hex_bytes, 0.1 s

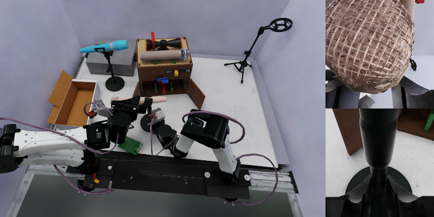R -46 794 442, -48 10 87, 87 -1 49, 17. L -100 619 427, 6 13 99, 19 -98 11, 34. Camera 849, 2 85 53, 100 -2 0

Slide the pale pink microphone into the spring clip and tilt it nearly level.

8008008008027EA7FFFFF8197C77FB7D77EB759FFF
